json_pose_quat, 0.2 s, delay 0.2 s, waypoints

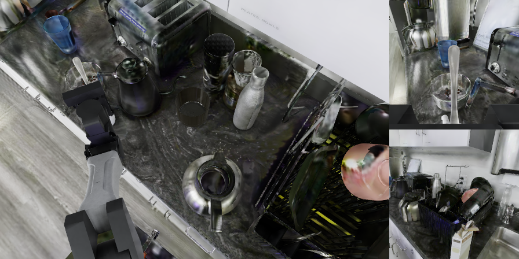R 292 504 104, 41 89 -19, 91 -42 -2, 29. Camera 152 5 782, 34 27 -90, 63 -78 1
{"arm": {"position": [0.292, 0.504, 0.104], "rotation": [0.348, -0.653, -0.410, -0.534], "gripper": 0.029}}

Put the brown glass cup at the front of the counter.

{"arm": {"position": [0.293, 0.446, 0.150], "rotation": [0.331, -0.672, -0.396, -0.531], "gripper": 0.031}}
